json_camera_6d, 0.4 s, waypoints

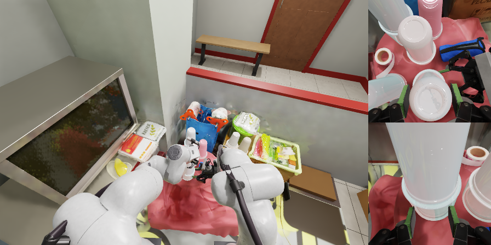R 76 360 1103, -81 20 56, 29 -69 66, 55. L 38 234 999, 23 29 93, 87 37 -34, 64. Camera 1111, 1 -69 -73
{"right": {"position": [0.076, 0.360, 1.103], "rotation": [-0.515, -0.693, -0.504, 0.286, -0.693, 0.661], "gripper": 0.055}, "left": {"position": [0.038, 0.234, 0.999], "rotation": [0.439, -0.882, 0.170, 0.867, 0.367, -0.336], "gripper": 0.064}}

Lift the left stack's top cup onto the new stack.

{"right": {"position": [0.071, 0.358, 1.104], "rotation": [-0.513, -0.695, -0.503, 0.293, -0.693, 0.659], "gripper": 0.054}, "left": {"position": [0.037, 0.195, 0.955], "rotation": [0.446, -0.876, 0.185, 0.865, 0.369, -0.340], "gripper": 0.064}}
